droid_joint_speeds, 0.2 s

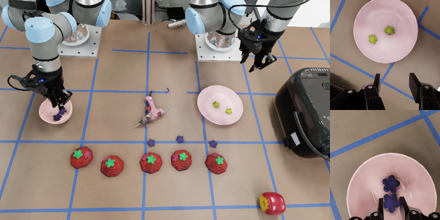R joints 77 -88 145 -165 -92 9, 427 -346 61, 28 -12 -95, -39 -92 0, 25. L joints -69 -66 -125 -78 89 80, 347 360 236, 0 0 -100, -86 -51 0, 44. Camera 857 11 802, -49 7 -87, 2 100 7

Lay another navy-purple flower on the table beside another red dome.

[0.00, 0.12, 0.01, -0.13, 0.01, -0.03, 0.70, 0.00, 0.00, 0.00, 0.00, 0.00, 0.00, 0.50]
